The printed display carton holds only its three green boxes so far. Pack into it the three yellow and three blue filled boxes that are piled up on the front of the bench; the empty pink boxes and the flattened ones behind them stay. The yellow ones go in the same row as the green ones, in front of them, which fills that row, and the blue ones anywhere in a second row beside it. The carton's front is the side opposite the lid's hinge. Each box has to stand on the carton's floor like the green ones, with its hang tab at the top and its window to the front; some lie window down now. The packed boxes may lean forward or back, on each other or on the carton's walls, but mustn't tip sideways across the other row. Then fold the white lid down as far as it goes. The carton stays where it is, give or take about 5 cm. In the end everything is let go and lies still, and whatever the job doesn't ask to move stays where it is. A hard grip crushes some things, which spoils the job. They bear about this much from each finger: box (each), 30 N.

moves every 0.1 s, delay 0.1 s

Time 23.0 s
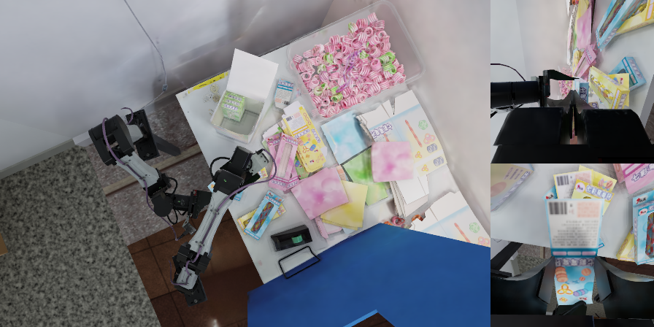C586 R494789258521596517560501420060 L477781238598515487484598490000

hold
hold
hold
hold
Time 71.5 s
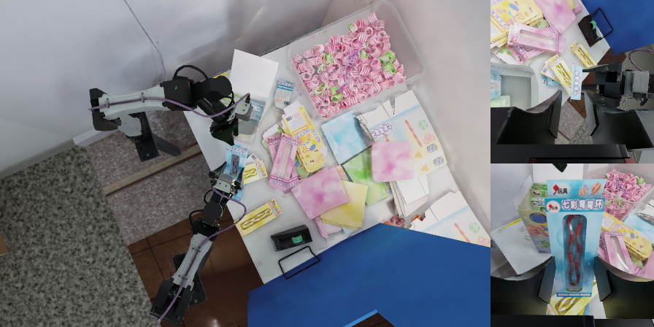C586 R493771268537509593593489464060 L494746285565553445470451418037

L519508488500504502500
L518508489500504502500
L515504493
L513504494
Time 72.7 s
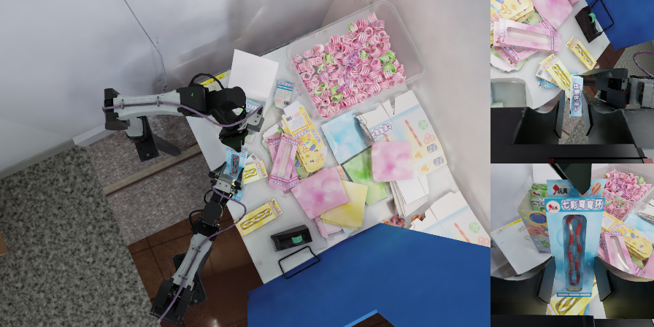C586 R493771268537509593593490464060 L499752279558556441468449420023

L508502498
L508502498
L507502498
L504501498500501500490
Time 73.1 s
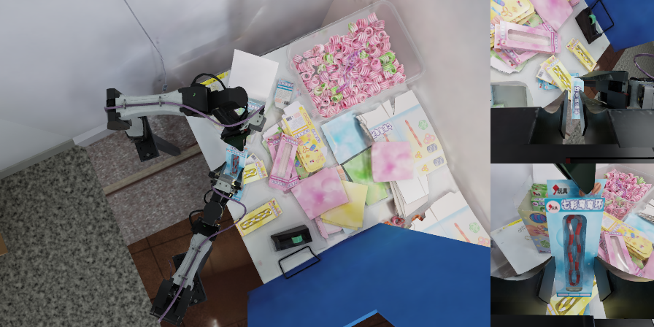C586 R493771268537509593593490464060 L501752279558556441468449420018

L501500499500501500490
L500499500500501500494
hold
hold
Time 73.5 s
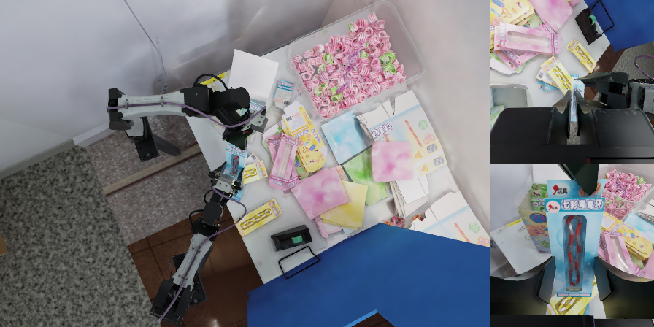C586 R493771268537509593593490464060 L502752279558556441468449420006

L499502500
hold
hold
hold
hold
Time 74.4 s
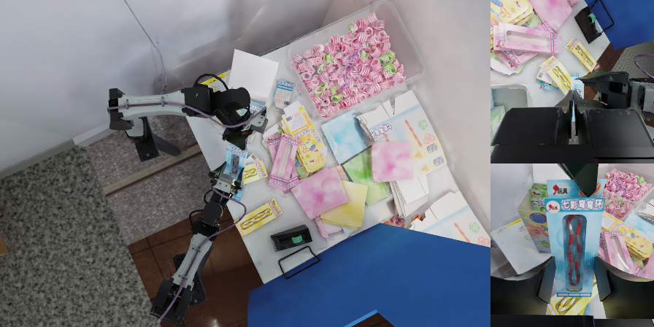C586 R493771268537510593593490464060 L501752279557556441467450420002

hold
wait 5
R500500500500500499527
R500500500500500499527
R500500500500500499520
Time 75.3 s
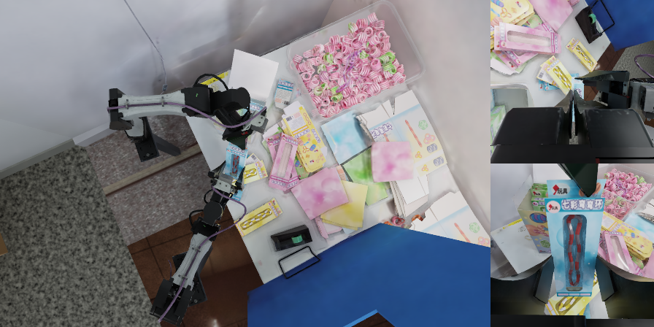C586 R493771268537510593593490464066 L501753279557557441467450420001

hold
hold
hold
hold
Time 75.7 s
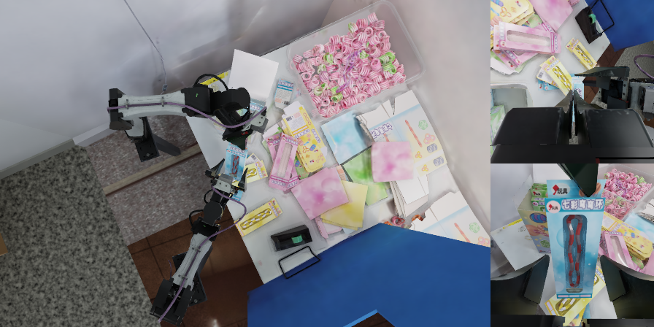C586 R493771268537510593593490464086 L501753279557557441468449420001

R495501485499500500500
R489501471497500501500
R487502466497500501500
R485499459497503503500
R485502457496506506500
R488509465494506507500
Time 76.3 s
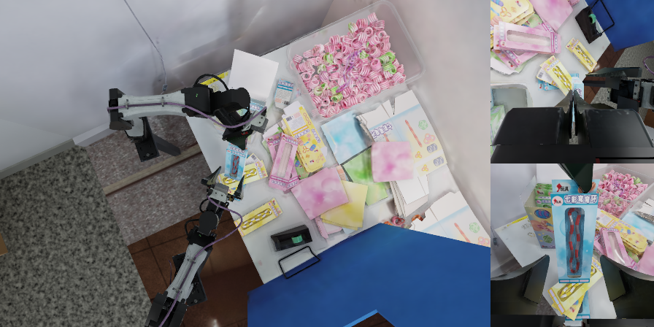C586 R490769260537509592593490464086 L501753279557557441468450420001

R493508476494508510500 L494489510504497497499
R499508485492511514500 L488479519507495495499
R500509487492512515500 L485473523509494493499
R502500488494513514500 L481460524510494490499
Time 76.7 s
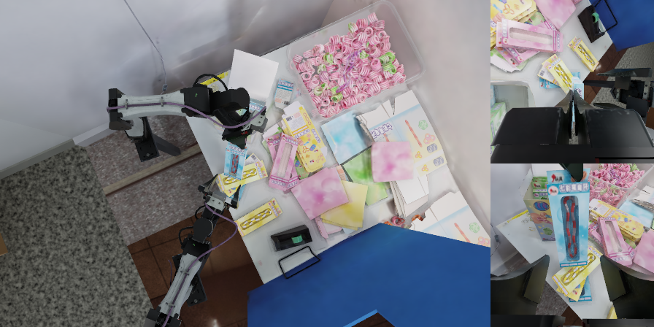C586 R487769254542516589591495458086 L500753280558559444470451418002

R504496487495514514500 L481451529511494487499
R505498486494515515500 L480449531511494486499
R503501488495511512500 L484463524509496489499
R504503488494511512500 L483466523508496490499
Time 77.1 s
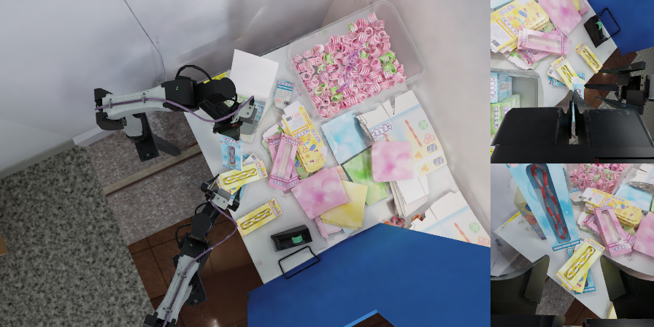C586 R489767253549525583586503449086 L496741286567557452471460413002

R505505487493512513500 L483466524509496490499
R507502488493514514500 L481459529510494488499
R506504490494511511500 L484464523509496489499
R507512490492511512500 L482462523509496488499
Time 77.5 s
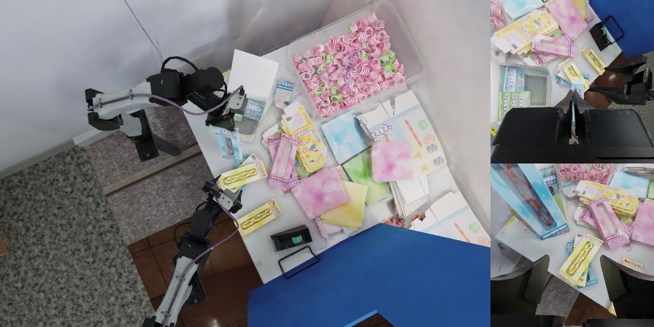C586 R490764251554532578580509441086 L493733292572555458473467410002

R509520490489512514500 L482462525510496488499
R512519491488514516500 L481459531512494488499
R514518491488516517500 L479455533514493486499
R516520489488517517500 L477455532516494484499
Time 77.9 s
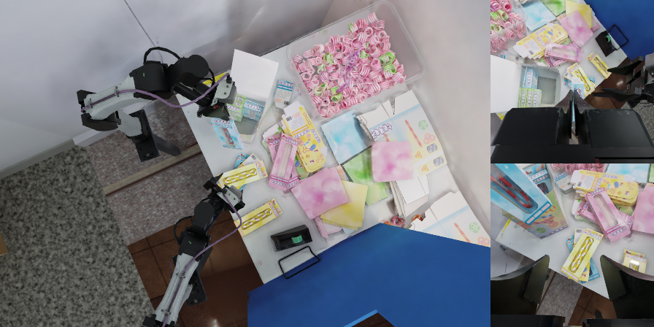C586 R491764252555542572574514435086 L489723299579550465475475406002

R516522487488517516500 L478462529516494486499
R515527488486518518500 L484469528519494486499
R514529490485519519500 L491474528522493485499
R513534494484520521500 L502488519519496488499
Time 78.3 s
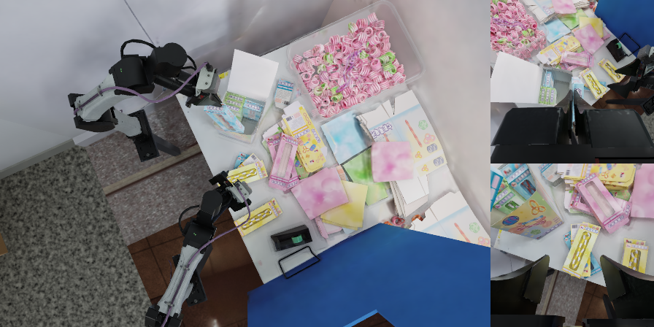C586 R496766254557555561563518425086 L484714306586545476478490403002

R511540493482521521500 L512499512515498491499
R503546494482519520500 L515501508511499493499
R498546494482517518500 L513498507509499494499
R494543492484515515500 L509491507507499493499
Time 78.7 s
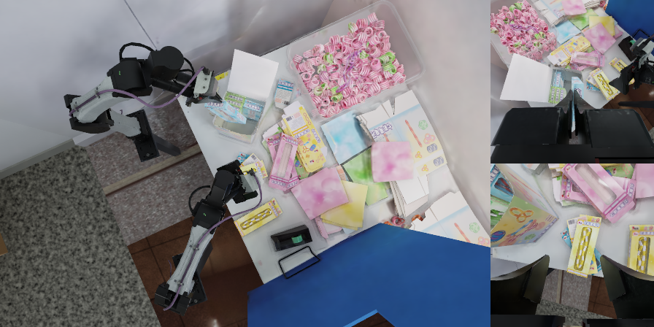C586 R499774259553571546548519414086 L485716308588544482480500402002

R495532489487512511500 L507489507506500493499
R496527488489510508500 L506490506506500493499
R496524489491508506500 L505490505506500494499
R497523492492506505500 L504492505505500495499
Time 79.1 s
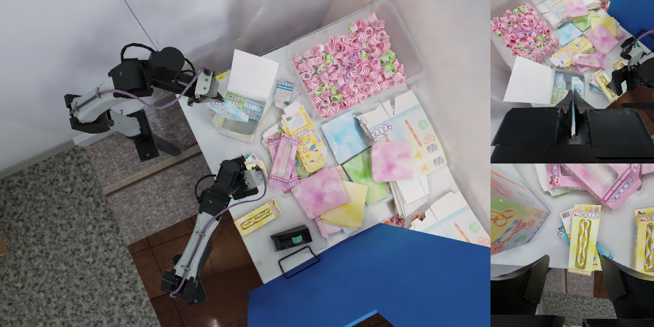C586 R498781260549579536538517409086 L486715309589543483480503402002

R497524491491505504500 L501493503503500496499
R497522492492504504500 L500495501502500497499
R497520492492504503500 L499497501
R497519493492504503500 L498498500
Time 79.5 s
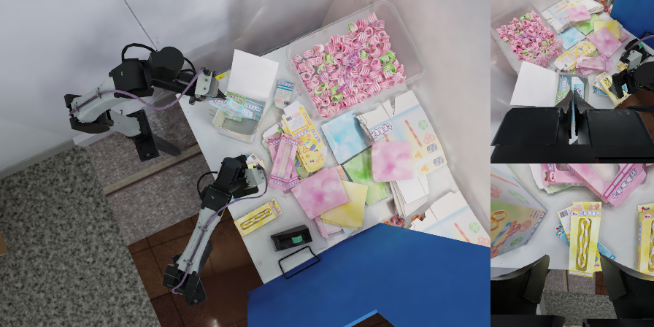C586 R498785260548581533536516408086 L488714310590540485480507402002

R497519493492504504500 L498499500
R496518492493503503500
R496516490493503503500
R495514489493503502500
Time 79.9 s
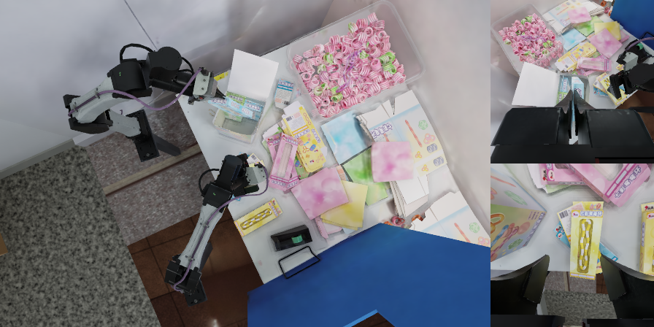C586 R499787261548582531534516407086 L487713310591539485480508402002

R495514489493502502500
R495514489493502502500
R496514488493502502500
R497513489493502502500
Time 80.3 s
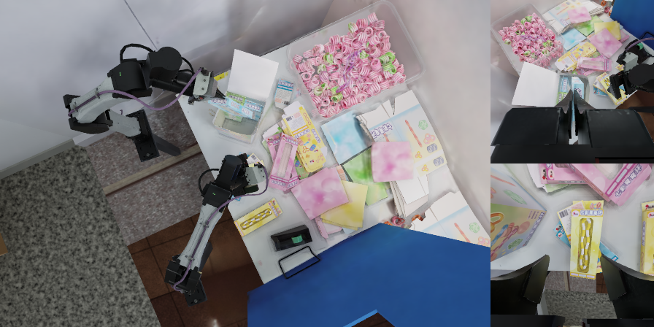C586 R498788261547583531534515407086 L487713310591539485480508402002

R498510491495502501500
R499506493496501501500
R499502496
R500501498
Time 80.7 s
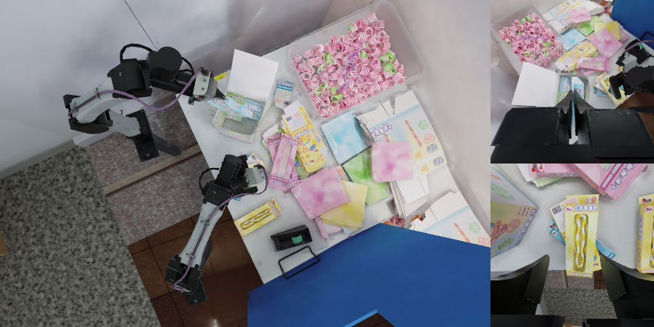C586 R498790259546585526532511406086 L487713310591539485480508402002

hold
hold
hold
R501510500498500501500 L505514499498501504499
R501520500496500502500 L511526499497501508499
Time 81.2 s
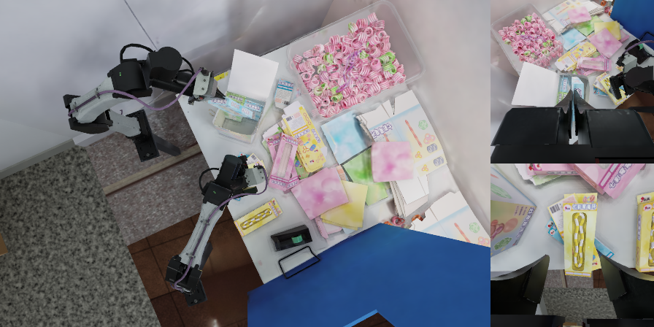C586 R497791258546585525532510406086 L487713310591539485480507402002

R504531499493501503500 L516536499497502511499
R508536498492502503500 L520541499496502513499
R508533498493502503500 L523546498496502514499
R508526500495502502500 L523548497496502515499
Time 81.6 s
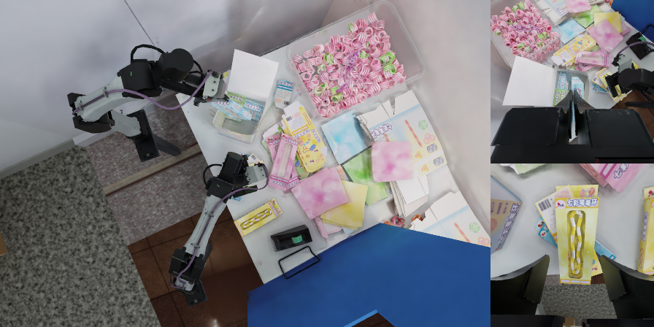C586 R497802258543589517532503405086 L490722310587547483479503402002

R504517503497501501500 L523542491498509515499
R502512505499500501500 L524536485500515516499
R503505504500500500489 L526533483502519517499
R504500504501501500490 L525530481503521516499
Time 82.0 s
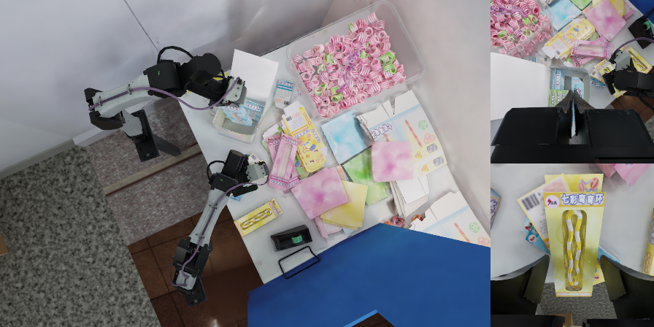C586 R497810257540591511532498405084 L499734309578559478473499404002

R504497504502501499490 L519526486504517514499
R504496504 L514524492505513512499
R504496504502501499494 L505516494503509509499
R504496503 L499511494502506506499
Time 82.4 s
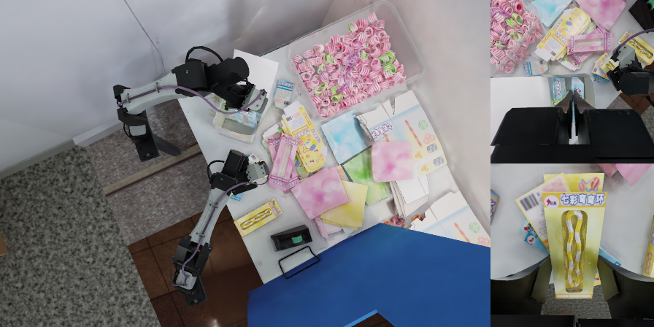C586 R497810257540591511531497405072 L507740307568567471460501408002

R504496503 L496508494500505505499
R503497503 L496507494500504505499
R503498502 L496507495499503505499
R503499501 L497508495499503504499
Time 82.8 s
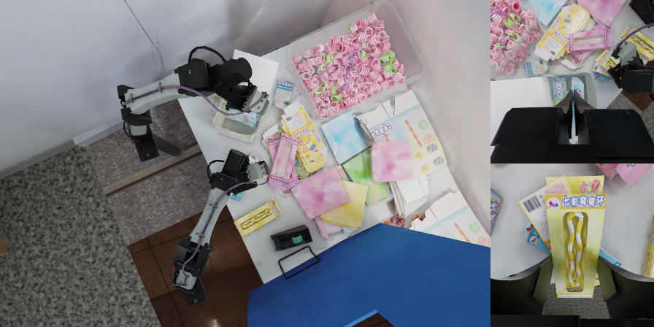C586 R497809258541590512531498405070 L507740307567569471458502409002

L498510496499502505499
L499508496499502504499
L500505497499501502499
L499501498
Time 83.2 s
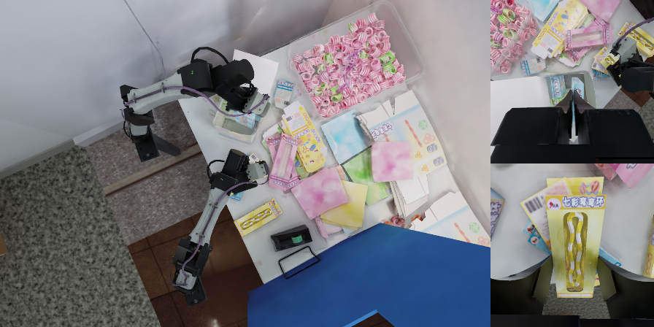C586 R497809258541590512531498405070 L507743306563571470456500410002

L499497498
R500500501500500500490 L499497499
R500500501500499500490 L499497499
R500500501500499500493 L499497500
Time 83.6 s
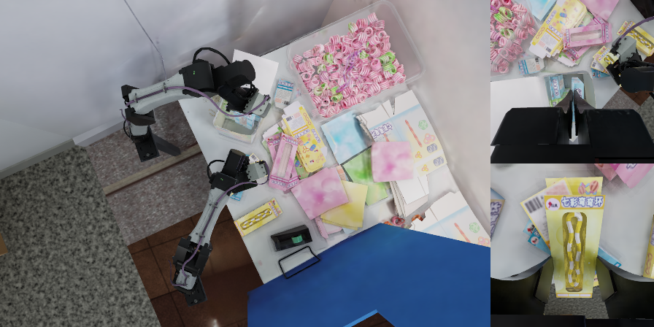C586 R498809258541590512531498405064 L507744306562572469456499410002

L499495500
L500493500
L500491500500500497499
R500500500500500500489 L500492500
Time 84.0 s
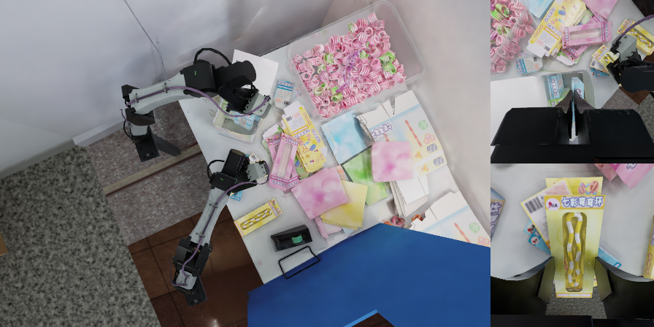C586 R498809258541590512531498405061 L507744306562572469456499410002

R500500500500500500489 L500494500
R500500500500500500491 L501496501
R500500500500500500491 L501496501
R500500500500500500491 L501496501
L501497501
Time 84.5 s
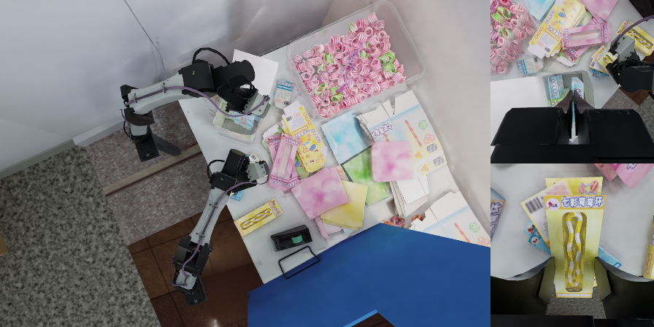C586 R498809258541590512531498405060 L507743306562571468456499410002

L501498501
R501486495
R503472490500498500490
R502470490 L500503500
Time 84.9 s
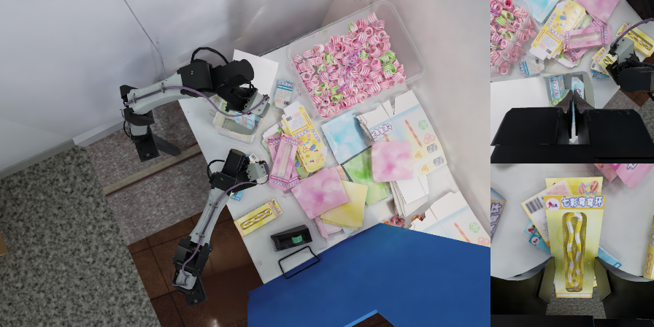C586 R498809259541590512531499405060 L507742306564570468456500410002

R508473476502495500490 L500504500
R512476464505493500490 L500504500
R509478465506493500490 L500504501
R512479470508492499490 L500504500
